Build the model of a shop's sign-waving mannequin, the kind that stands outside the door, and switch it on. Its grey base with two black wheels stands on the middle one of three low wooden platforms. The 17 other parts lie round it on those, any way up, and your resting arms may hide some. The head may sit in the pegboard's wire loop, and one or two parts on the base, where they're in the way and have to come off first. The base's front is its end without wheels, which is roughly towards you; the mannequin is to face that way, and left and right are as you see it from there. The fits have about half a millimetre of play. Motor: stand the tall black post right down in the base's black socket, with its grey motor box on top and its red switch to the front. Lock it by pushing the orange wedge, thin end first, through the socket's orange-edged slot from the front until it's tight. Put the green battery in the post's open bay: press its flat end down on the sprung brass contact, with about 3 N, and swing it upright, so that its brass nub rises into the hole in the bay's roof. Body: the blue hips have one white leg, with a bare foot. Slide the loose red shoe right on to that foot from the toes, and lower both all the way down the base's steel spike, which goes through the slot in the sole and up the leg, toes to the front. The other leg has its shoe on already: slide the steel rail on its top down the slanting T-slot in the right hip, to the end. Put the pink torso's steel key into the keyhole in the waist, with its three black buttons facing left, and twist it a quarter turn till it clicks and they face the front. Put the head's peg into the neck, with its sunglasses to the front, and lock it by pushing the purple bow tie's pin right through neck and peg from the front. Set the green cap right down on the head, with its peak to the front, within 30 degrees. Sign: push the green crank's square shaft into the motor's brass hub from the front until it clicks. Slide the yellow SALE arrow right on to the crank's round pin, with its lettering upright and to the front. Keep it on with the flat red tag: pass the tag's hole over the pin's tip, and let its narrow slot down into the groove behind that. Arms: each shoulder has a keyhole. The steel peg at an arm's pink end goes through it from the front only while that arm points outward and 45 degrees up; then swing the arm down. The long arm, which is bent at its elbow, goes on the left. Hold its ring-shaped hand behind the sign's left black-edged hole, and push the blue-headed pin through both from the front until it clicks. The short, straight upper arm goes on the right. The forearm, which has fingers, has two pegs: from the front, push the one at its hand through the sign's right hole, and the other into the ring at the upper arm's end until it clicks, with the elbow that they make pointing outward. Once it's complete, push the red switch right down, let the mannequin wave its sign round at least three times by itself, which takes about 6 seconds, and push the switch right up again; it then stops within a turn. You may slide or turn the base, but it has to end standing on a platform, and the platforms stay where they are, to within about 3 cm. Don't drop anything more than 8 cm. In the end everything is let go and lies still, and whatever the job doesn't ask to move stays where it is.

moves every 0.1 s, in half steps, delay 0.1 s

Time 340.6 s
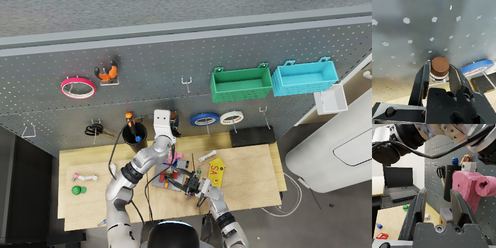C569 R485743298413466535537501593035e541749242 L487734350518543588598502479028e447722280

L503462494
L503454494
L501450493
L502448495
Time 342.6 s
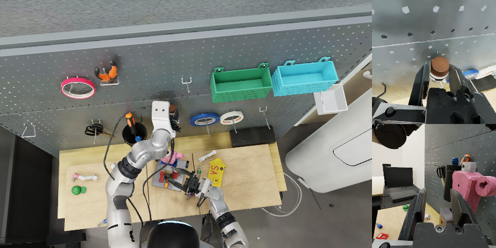C569 R485743298413466535537501593035e541749242 L488718349518544588598502479028e448714282

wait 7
L510490479506512495490
L519480459512524492490
L529470429517538489490
L534466413520542490490
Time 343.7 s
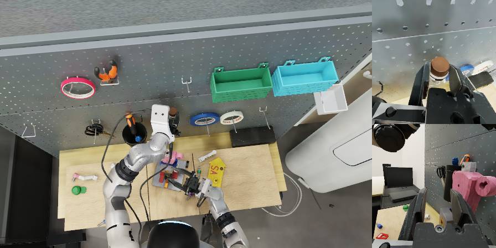C569 R485743298413466535537501593035e541749242 L490716344529539587595500468028e444716280

L521472401519548493490
L508476399516552496490
L477486404505552502490
L462492409496554505490
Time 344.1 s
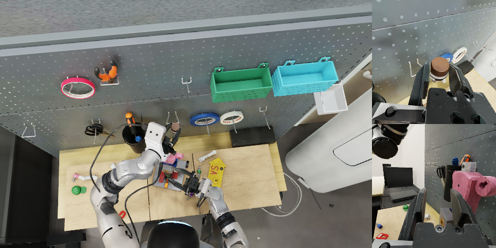C569 R485743298413466535537501593035e541749242 L491713327554532578582501442028e433719274

L460498426491542505490
L470498441491532505490e466494468
L487498466494518501490e488502486
L491498487497506499490
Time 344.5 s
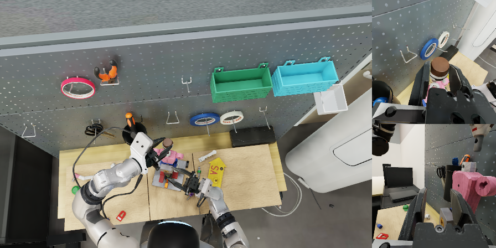C569 R485743298413466535537501593035e541749242 L486713316569538562567500426028e425717268

L493500499
L494502501
L495504503
L495504503
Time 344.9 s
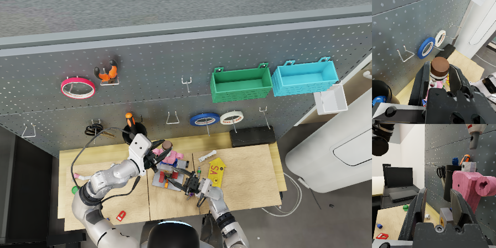C569 R485743298413466535537501593035e541749242 L486713315569537562566500425028e425717268

L493504504
L493504504
L493502504
L495502503
L495502503
L495502503
L495502503
L495510503
L495514503
L496516502
L496512502
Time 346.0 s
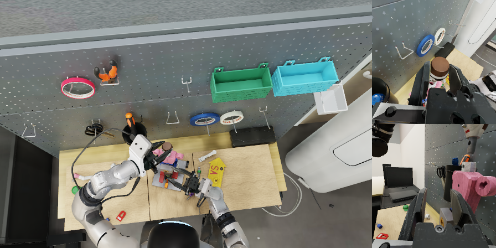C569 R485743298413466535537501593034e541749242 L486715315569538561566499425028e424719267

L496514502502500499490
L497512504
L496508505
L497502504
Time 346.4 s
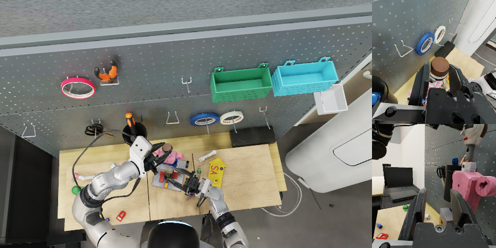C569 R485743298413466535537501593034e541749242 L486717314570538560566499424028e424720266

L496500505
L496500505
L496500505
L496500505
L496500505
L496500505
L496500505
L497500504
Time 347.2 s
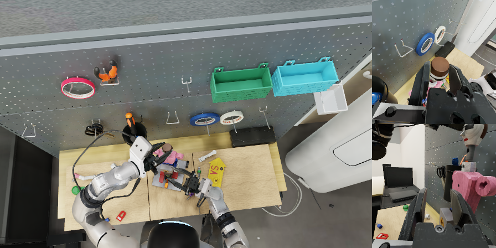C569 R485743298413466535537501593034e541749242 L485717315570538561566499425028e424720266

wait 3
L499500503
L497500504501500497490
L497500504
hold
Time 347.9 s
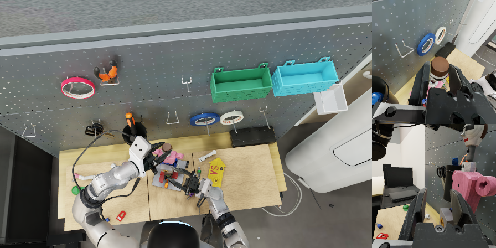C569 R485743298413466535537501593034e541749242 L485717315570537561566499425028e424721266

hold
hold
hold
L500504500
L500508500
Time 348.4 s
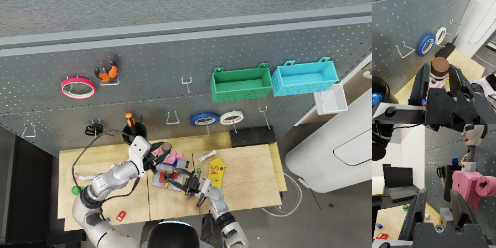C569 R485743298413466535537501593034e541749242 L485717315570536561566499425028e424721265

L500512500
L501512497
L499506498
hold
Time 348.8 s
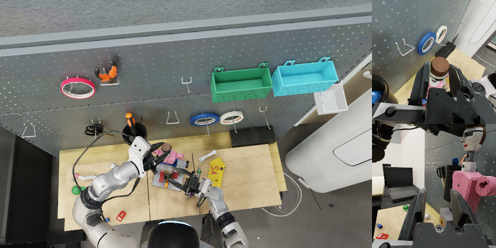C569 R485743298413466535537501593034e541749242 L485719315570537561566499425028e424722265

hold
hold
hold
L502508499
L502514499
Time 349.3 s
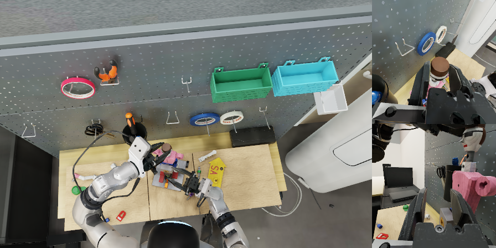C569 R485743298413466535537501593034e541749242 L485719315570536561566499425028e424723264

L502516499
L502516499501500502490
L502516499
L502518499502502504490
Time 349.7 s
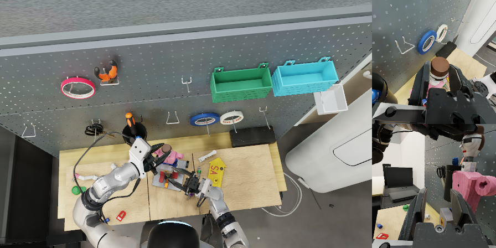C569 R485743298413466535537501593034e541749242 L485722315570536562567500425028e423724263

L502514499
L502508499
L502504499
L502504499
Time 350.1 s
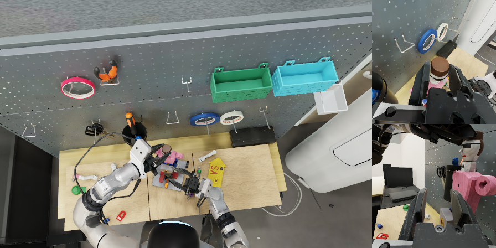C569 R485743298413466535537501593034e541749242 L485723315570536562566501425028e423725263

L502504499
hold
L502504499
hold
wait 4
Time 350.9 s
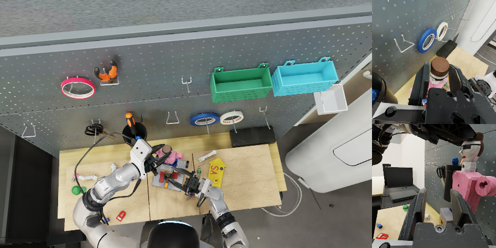C569 R485743298413466535537501593034e541749242 L485724315570537561566501425028e423725263

hold
L500500500500500500514
L500498500500500500513
L492494493500500500511
L485490488
L486490489
